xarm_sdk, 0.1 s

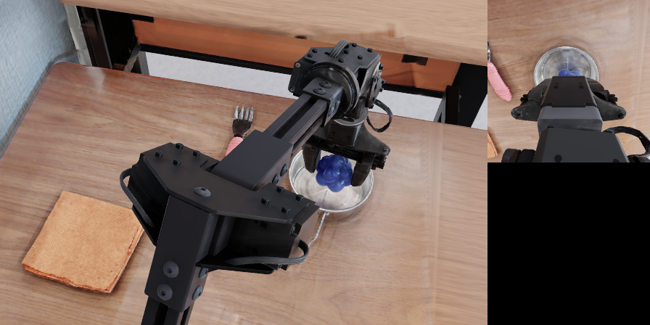R 415 -108 54, 1 -1 -100, -15 -99 1, 46. Camera -2 -98 628, 56 13 -82, 23 -97 0
arm.set_servo_cartesian([415.3, -108.1, 53.6, 179.7, -0.3, -8.9])
arm.set_gripper_position(694)

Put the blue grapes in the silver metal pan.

arm.set_servo_cartesian([415.2, -105.0, 41.2, 180.0, 0.7, -9.0])
arm.set_gripper_position(0)
